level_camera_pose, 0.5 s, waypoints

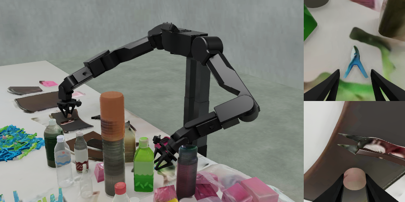R -505 766 1851, -1 100 -1, -48 -1 -88, 34. L 15 787 1313, -70 67 -25, -34 0 94, 53. Base. Camera 800, 0 34 94, 100 0 0
R374691713499600499452499412034 L504697578430567475466500594053 B500500500

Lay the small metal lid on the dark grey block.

R374691713500600499453500412026 L503697578430566474466501594054 B500500501
